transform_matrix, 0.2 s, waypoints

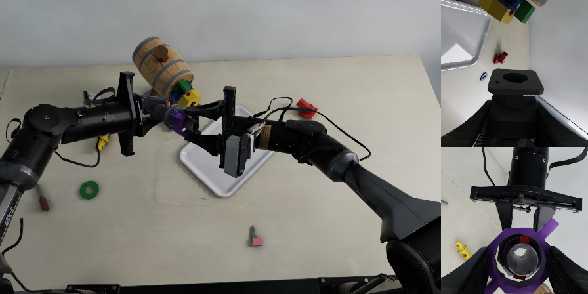R 314 45 320, 22 97 -8, 57 -6 82, 52. L 366 120 295, 50 -68 -54, 64 -13 76, 34. Camera 2 -4 857, 44 -1 -90, -3 -100 0
right matrix: -0.790 0.571 0.225 0.314 0.231 -0.062 0.971 0.045 0.568 0.819 -0.083 0.320; gripper: 0.052
left matrix: 0.584 0.639 0.500 0.366 0.723 -0.129 -0.679 0.120 -0.369 0.758 -0.538 0.295; gripper: 0.034

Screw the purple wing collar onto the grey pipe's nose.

right matrix: -0.794 0.566 0.224 0.315 0.229 -0.064 0.971 0.045 0.564 0.822 -0.079 0.322; gripper: 0.039
left matrix: 0.584 0.639 0.500 0.366 0.722 -0.128 -0.679 0.120 -0.370 0.758 -0.537 0.295; gripper: 0.021
